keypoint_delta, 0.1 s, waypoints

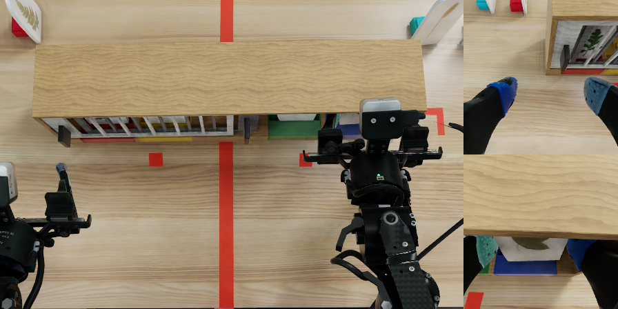R 177 737 219, 3 48 88, 100 -9 2, 62. L -243 694 127, -1 56 83, 100 0 2, 63. Camera 822, 0 98 21, 100 0 0

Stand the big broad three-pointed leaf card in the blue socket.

R495508504512501500489503500 L499501500507499500498500500
